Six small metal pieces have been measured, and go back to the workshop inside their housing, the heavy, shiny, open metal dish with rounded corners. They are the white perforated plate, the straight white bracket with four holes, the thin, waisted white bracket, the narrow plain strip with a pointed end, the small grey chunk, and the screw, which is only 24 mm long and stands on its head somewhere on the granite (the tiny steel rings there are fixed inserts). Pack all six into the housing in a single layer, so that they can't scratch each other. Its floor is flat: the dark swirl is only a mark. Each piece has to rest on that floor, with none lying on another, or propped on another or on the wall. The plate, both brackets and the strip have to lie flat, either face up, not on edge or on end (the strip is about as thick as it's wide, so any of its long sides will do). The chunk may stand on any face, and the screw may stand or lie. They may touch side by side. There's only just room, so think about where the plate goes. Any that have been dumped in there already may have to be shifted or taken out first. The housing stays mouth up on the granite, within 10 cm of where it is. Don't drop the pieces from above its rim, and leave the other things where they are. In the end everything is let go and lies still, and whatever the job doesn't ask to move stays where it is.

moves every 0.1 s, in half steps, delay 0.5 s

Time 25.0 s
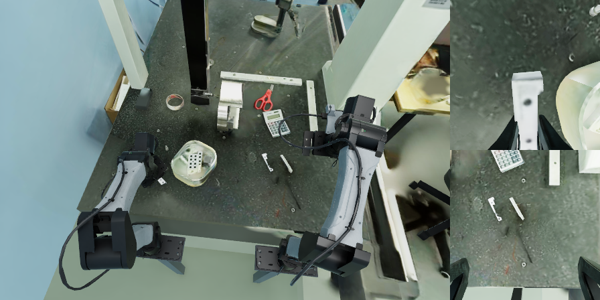C559 R577663346501589545600502494098 L443720349497596527572483567018

L500496509
hold
hold
hold
hold
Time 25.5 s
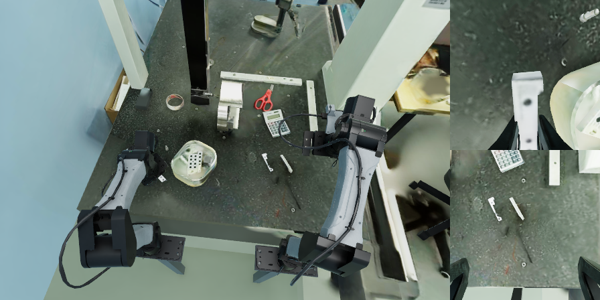C559 R577663346501589545600502494098 L443719352498595530573481566018

L502524499488502500490
L504546498477502499490
L503564496468504499490
L502560495470504500490
L503544496479504500490
L503532496484502500490
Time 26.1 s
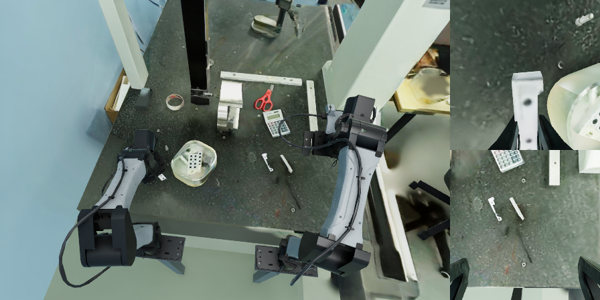C559 R577663346501589545600502494098 L443719353498595530573481566018

L503528496486502499490
L502526495486500499490
L502522492488500500490
L502518492488500500490
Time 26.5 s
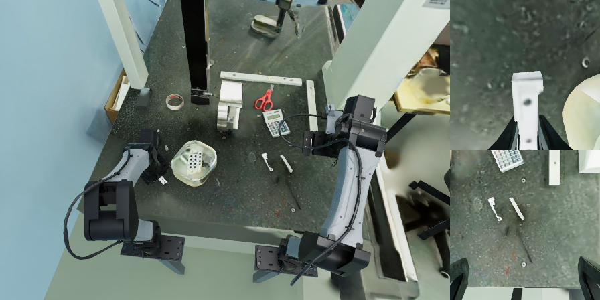C559 R577663346501589545600502494098 L443729352498599513574492567018

L502518492488500500490
L502520492487500500490
L503520489487500500490
L502518487488500500490
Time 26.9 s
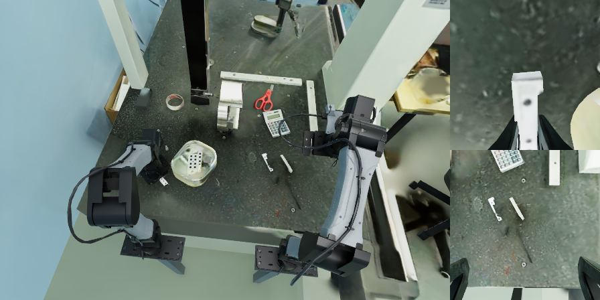C559 R577663346501589545600502494098 L443733352498600507574496567018

L502512487490500499490
L502508487493500499490
L502504487493500499490
L501504486493500499490
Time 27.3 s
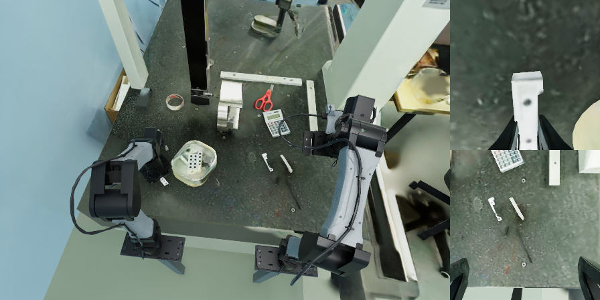C559 R577663346501589545600502494098 L443735353498600504574499567018

L501504486493500499490
L503506485493500499490
L503504485493500499490
L501504486
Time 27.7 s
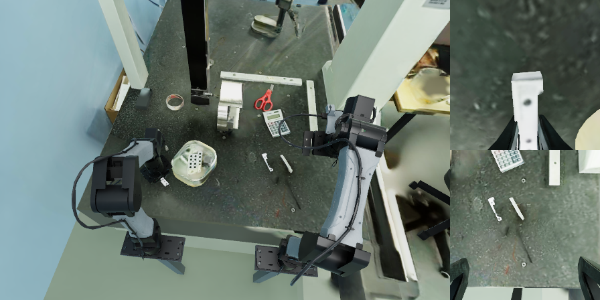C559 R577663346501589545600502494098 L443736354498600503574499567018

L502504487
L501502490
L500502491
L501502493
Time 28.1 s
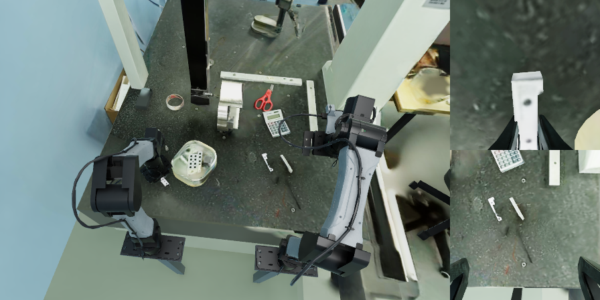C559 R577663346501589545600502494098 L443736354499600502574500567018

L501502493
L501502493
L501502493
L501502493
L502502495
L502502495
L500502496
L500502496
L500502496
L500502496
L500502496
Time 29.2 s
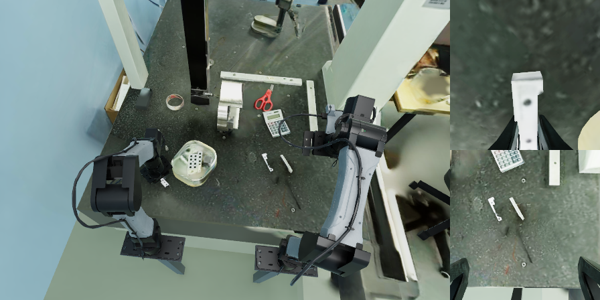C559 R577663346501589545600502494098 L443737352499600500574501567018

L500502496
L500502496
L500502496
hold
L500502496
L501502497500500500514
L501502497500500500506
hold
L499496514
L498494517507500501500
L498494517507500501500
L498494517507500501500
L499466519522500502500
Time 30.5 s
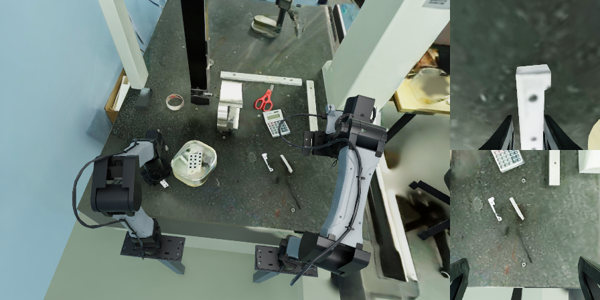C559 R577663346501589545600502494098 L443737350499600497574503567024

L499436519535500501500
L498410517548500501500
L499398514554500503500
L518416513536512503500
L536434512516524505500
L553460514501534506500
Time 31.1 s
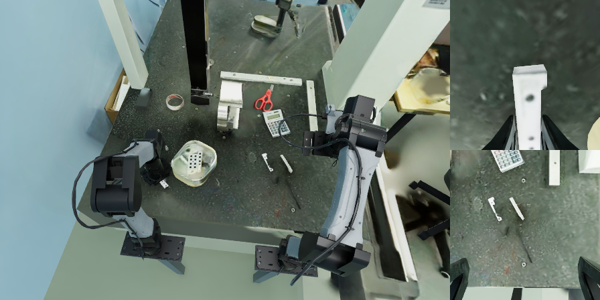C559 R577663346501589545600502494098 L443735351499600502574499567024

L555468522498540508500
L556478524497544511500
L556486524495544512500
L557488526497546511500
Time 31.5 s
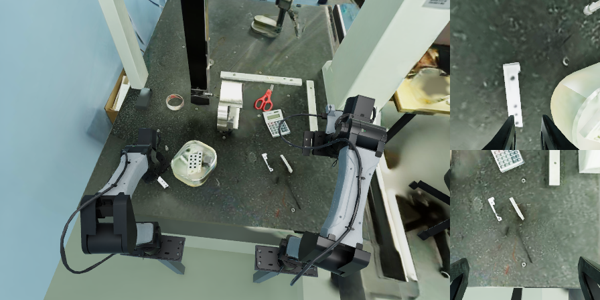C559 R577663346501589545600502494098 L446721353500597524578485561024

L557488528499546510500
L557490528500546509500
L556490527502546508500
L538490520503534505500
